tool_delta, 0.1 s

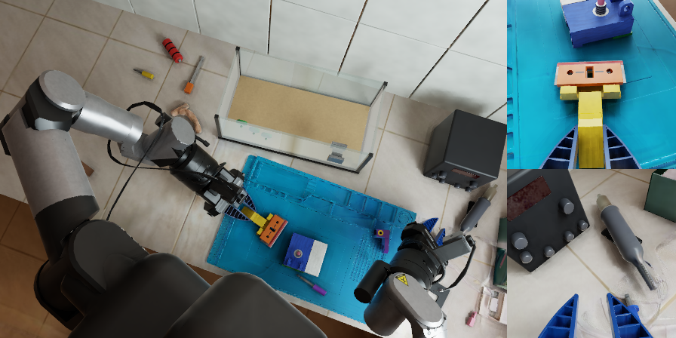R 425 999 141, 60 55 58, 54 26 -80, 25. L -12 1042 181, 65 61 -45, -57 0 -82, 21. Camera 1055, 0 96 27, 100 0 0

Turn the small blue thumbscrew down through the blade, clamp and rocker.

R491519496502506486499 L500500500500500500479
